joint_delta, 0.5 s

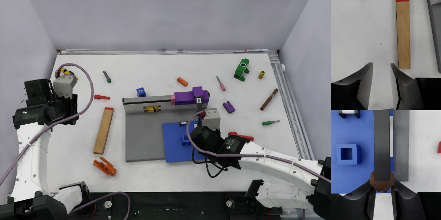R joints 56 66 40 -33 33 42, 205 -137 102, 70 5 -71, 7 -100 0, 22. L joints 12 63 62 -51 14 18, 269 338 203, 64 -10 -76, -17 -99 -2, 28. Camera -168 9 954, 52 0 -86, -1 -100 0

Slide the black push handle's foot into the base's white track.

R479513491553500481478 L500500500500500500501
